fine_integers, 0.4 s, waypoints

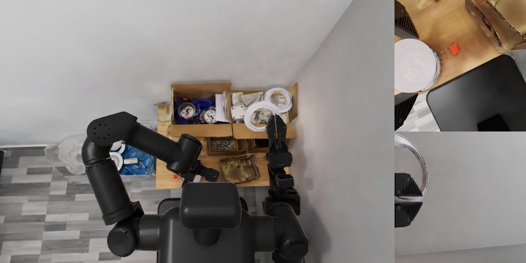R 367 -251 365, 87 13 47, 9 -99 10, 9. L 215 52 51, 0 0 -100, -89 45 0, 85. Camera 59 19 1176, 31 1 -95, -1 -100 -1
36682,-25085,36530,-15901,-2050,-26675,891,21529,5214,5072,-16480,26743,-21,8482

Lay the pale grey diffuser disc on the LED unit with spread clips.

36683,-25079,36522,-15911,-2044,-26680,0,21239,5382,2547,-16508,26771,70,7830
